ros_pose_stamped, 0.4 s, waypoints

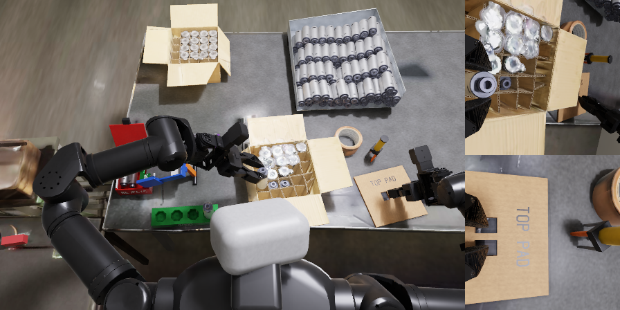R 391 -515 47, 33 9 -94, 25 -97 0, 22. L 397 -48 197, 3 -76 -65, -97 -18 15, 32. Camera -38 29 1153, 46 2 -89, 1 -100 -1
right_pose: {position: {x: 0.3910, y: -0.5146, z: 0.0471}, orientation: {x: -0.977, y: -0.126, z: -0.170, w: 0.022}}
right_gripper: {position: 0.0216}
left_pose: {position: {x: 0.3969, y: -0.0484, z: 0.1970}, orientation: {x: 0.717, y: -0.558, z: 0.271, w: 0.317}}
left_gripper: {position: 0.0323}

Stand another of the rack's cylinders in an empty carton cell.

right_pose: {position: {x: 0.3908, y: -0.5146, z: 0.0470}, orientation: {x: -0.977, y: -0.126, z: -0.171, w: 0.022}}
right_gripper: {position: 0.0206}
left_pose: {position: {x: 0.4010, y: -0.0497, z: 0.1955}, orientation: {x: 0.715, y: -0.558, z: 0.274, w: 0.319}}
left_gripper: {position: 0.0000}
